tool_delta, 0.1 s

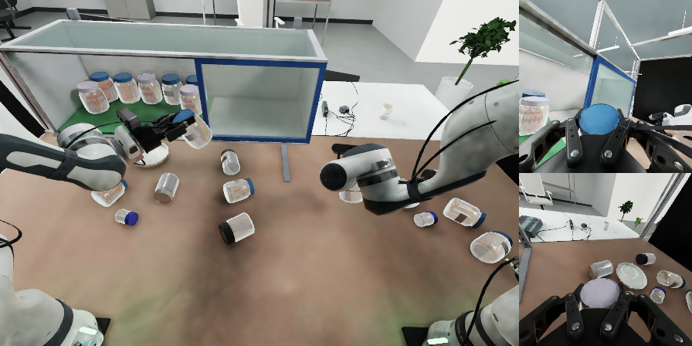R 374 632 646, 52 58 63, 85 -26 -46, 73. L -214 427 677, 75 -17 63, 60 -21 -77, 70. Camera 822, 2 71 71, 100 -3 0

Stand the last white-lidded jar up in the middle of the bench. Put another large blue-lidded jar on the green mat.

R493456471509511502490 L529478492508504502490
